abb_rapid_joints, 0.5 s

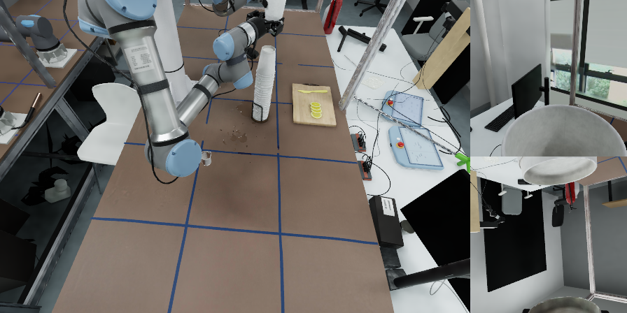R joints 44 -69 117 -15 89 -148, 501 -120 547, 58 81 -2, -81 58 9, 69. L joints -37 -151 -108 -119 -92 -25, 494 -136 602, 53 -77 -35, -83 -56 0, 82. Camera 409 -1123 1010, -3 57 -82, 100 7 2
T_ROB_R: MoveAbsJ [44.0,-69.1,117.0,-14.6,88.7,-148.0], vmax, fine, tool0;
T_ROB_R: g_MoveTo 69.0;
T_ROB_L: MoveAbsJ [-37.2,-150.9,-108.3,-119.5,-91.8,-25.5], vmax, fine, tool0;
T_ROB_L: g_MoveTo 81.9;

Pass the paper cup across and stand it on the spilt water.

T_ROB_R: MoveAbsJ [43.9,-69.6,117.4,-14.5,88.6,-148.0], vmax, fine, tool0;
T_ROB_R: g_MoveTo 87.1;
T_ROB_L: MoveAbsJ [-37.1,-150.5,-108.3,-119.6,-91.8,-25.4], vmax, fine, tool0;
T_ROB_L: g_MoveTo 81.2;
